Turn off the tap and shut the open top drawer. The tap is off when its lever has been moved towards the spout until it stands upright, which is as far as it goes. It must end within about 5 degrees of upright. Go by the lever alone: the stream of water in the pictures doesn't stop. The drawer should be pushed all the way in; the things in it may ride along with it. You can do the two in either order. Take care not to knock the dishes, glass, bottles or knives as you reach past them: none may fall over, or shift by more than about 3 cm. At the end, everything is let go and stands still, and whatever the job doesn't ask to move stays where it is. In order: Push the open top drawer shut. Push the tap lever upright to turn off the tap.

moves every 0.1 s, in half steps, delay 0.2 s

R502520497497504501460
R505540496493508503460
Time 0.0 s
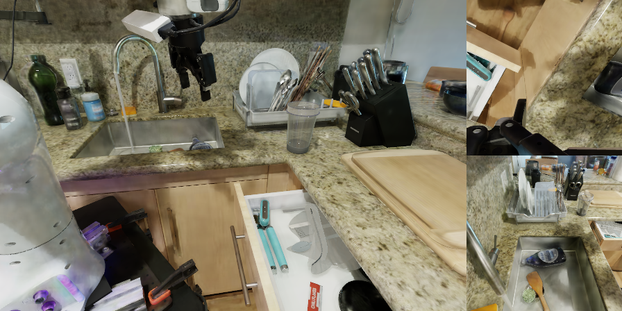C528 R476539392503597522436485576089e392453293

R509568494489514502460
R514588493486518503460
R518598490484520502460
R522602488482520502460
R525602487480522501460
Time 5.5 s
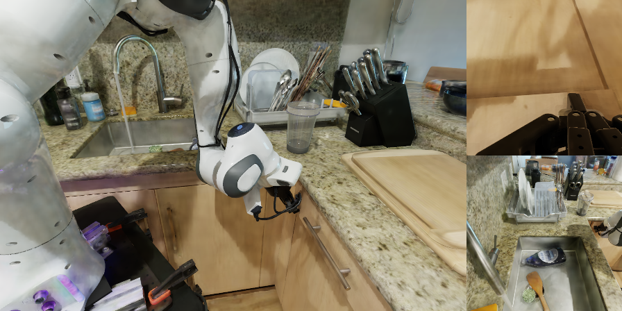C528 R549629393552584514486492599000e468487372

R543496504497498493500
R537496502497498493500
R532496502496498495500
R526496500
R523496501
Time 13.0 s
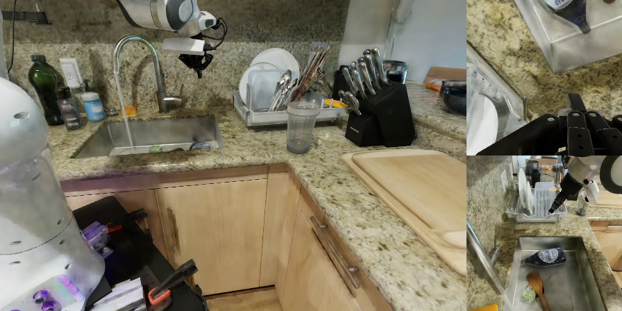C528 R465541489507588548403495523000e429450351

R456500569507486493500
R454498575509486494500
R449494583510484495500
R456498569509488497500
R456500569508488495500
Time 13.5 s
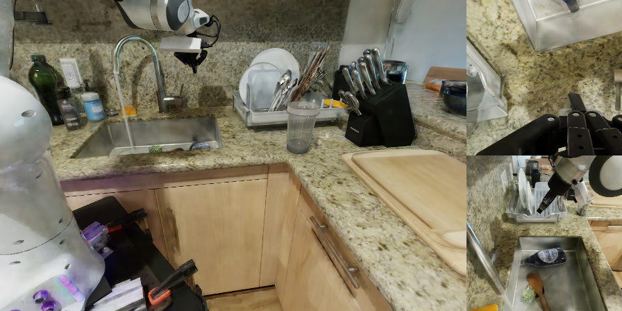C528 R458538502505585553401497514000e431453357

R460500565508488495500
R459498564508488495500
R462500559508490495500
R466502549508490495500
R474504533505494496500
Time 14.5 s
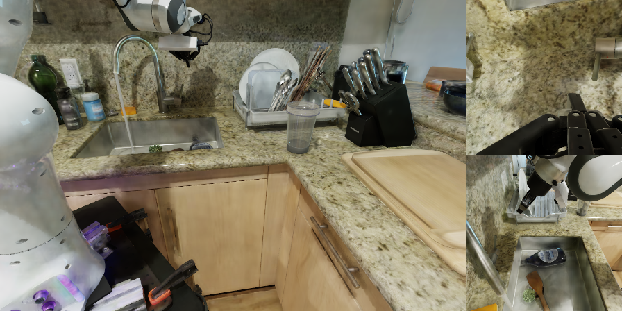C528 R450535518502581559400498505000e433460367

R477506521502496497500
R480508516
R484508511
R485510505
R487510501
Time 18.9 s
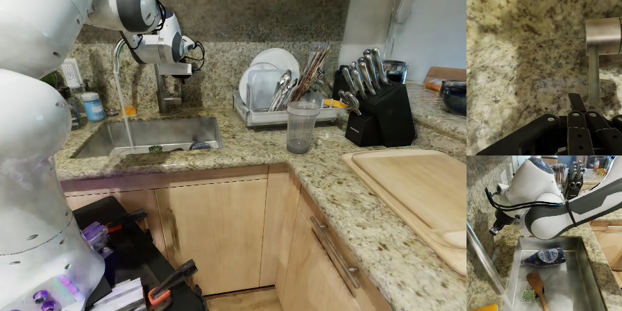C528 R436558547500578562400499502000e431487392

R474516519
R479518515
R484520514
R488518511
R488516511
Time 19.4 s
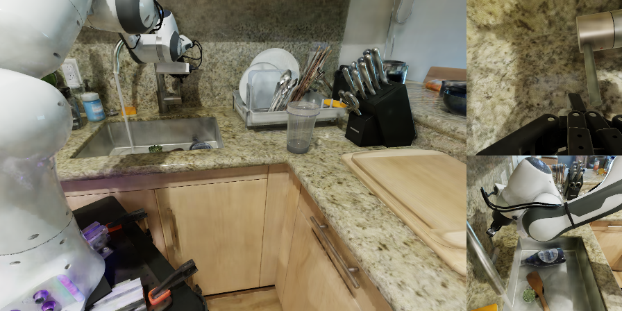C528 R434558548500578562400498502000e430489393

R489516510
R491512511
R492506509
R496502507
R498500503
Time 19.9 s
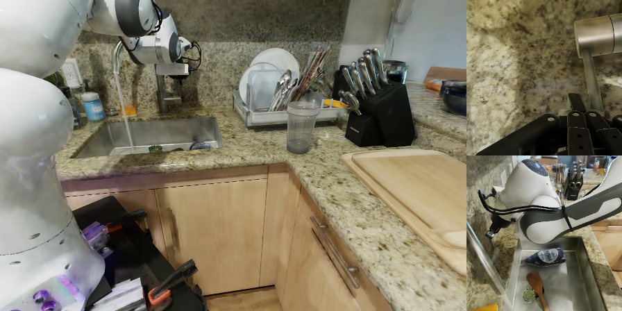C528 R433560549501579561400500502000e429490394

hold
hold
R497498498
R497498498
R497498498
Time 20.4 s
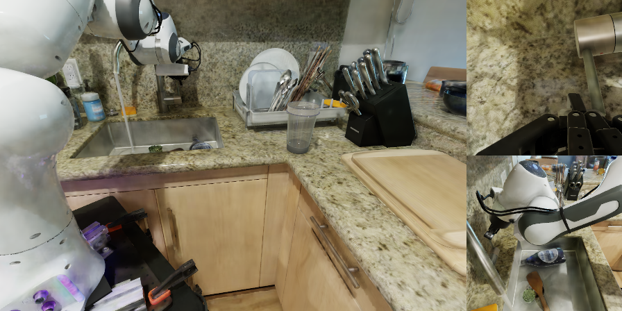C528 R433561549501579561400500502000e429491394

R497498498
R497498498
R497498498
R497498498
R505486489
R513474480
R526454464
R538436448
R543416433
R544404421
R536390411
R527384403
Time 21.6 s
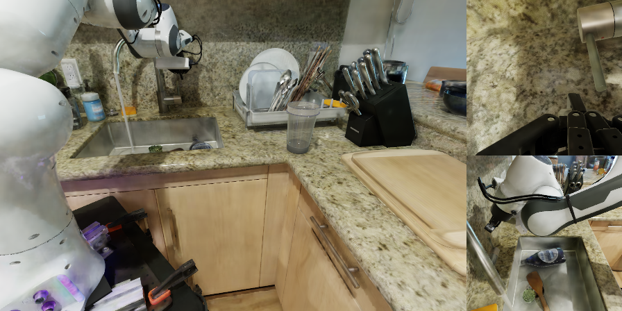C528 R436549546501578562400499504000e430483390

R521386401495496497500
R521390401495496497500
R519412412493496496540
R519434422493496496540
R516468442495496497540
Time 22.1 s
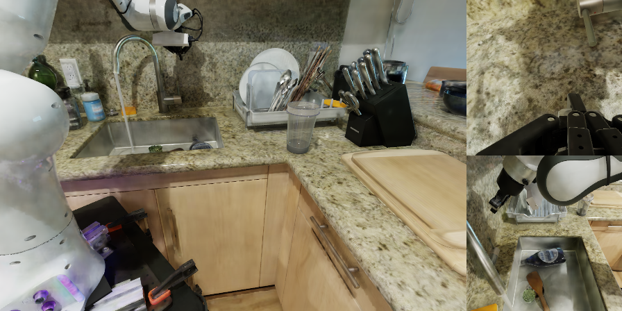C528 R439526536501577563400498504003e430469379

R515492458495496497540
R515508469495494497540
R516512475495494497540
R517508478497496498540
R517504480497496498538
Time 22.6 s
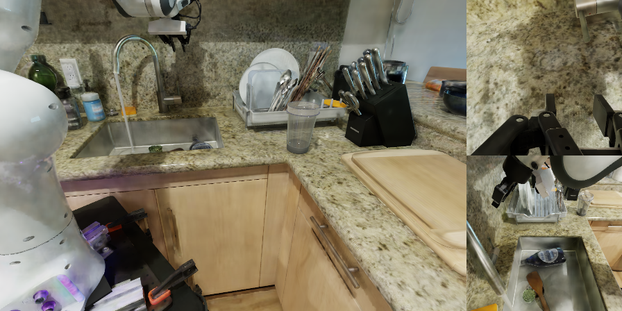C528 R439522531502578562400499504051e430464373

R516500482498496499528
R509498487498498499518
R504498491498498499508
R498498496
R496500500
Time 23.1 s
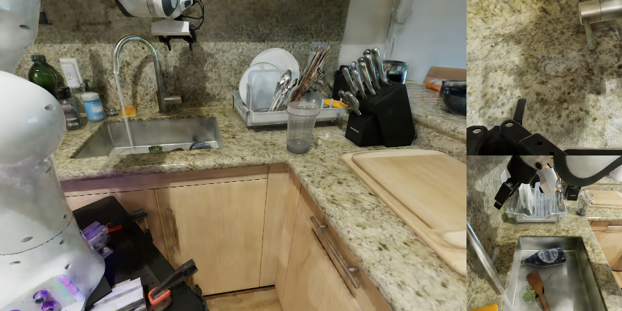C528 R441522529501579561400500502089e431463372

hold
hold
R502502504
R502500504
R502500504
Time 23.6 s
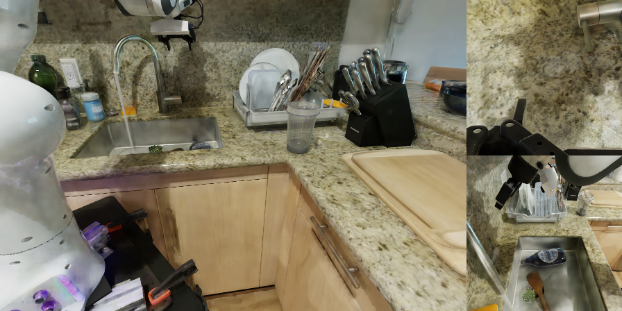C528 R441522528501579561400500501089e430462371

R502500504
R502500504
R502500504
R502500504
R502500504
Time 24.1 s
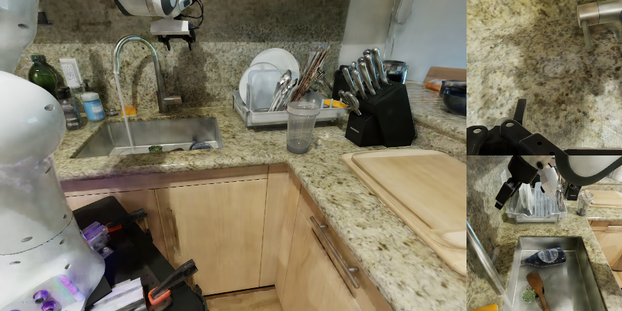C528 R441522528501579561400500501089e430462371

R502500504
R502500504
R502500504
R501500503
R500500504
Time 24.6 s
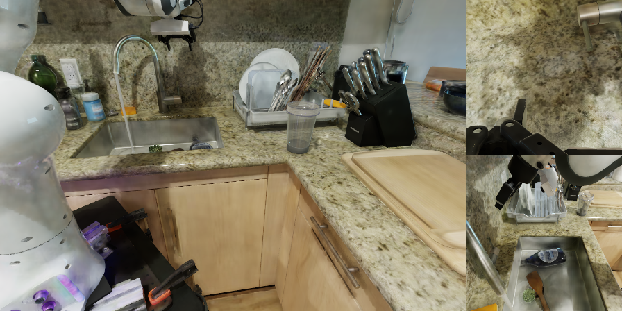C528 R441522528501579561400500502089e430462371

R500500504
R500500504
R500500504
done
